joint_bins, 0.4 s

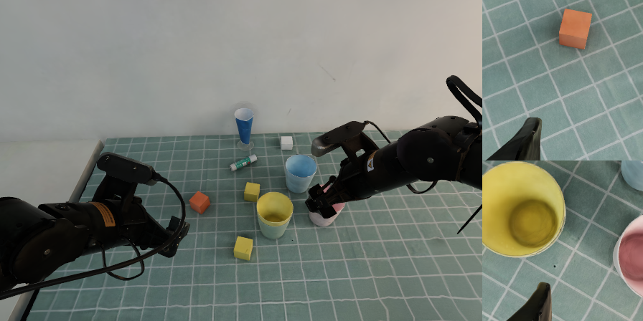R joints 29 84 -59 3 43 -4, 307 -122 169, 35 22 -91, 51 -86 -1, 99. L joints -25 58 -40 4 40 -6, 246 191 193, 52 -23 -82, -40 -92 0, 100. Camera 27 36 584, 66 3 -75, -1 -100 -4

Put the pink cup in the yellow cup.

120 128 135 129 122 128 255 128 128 128 128 128 128 254
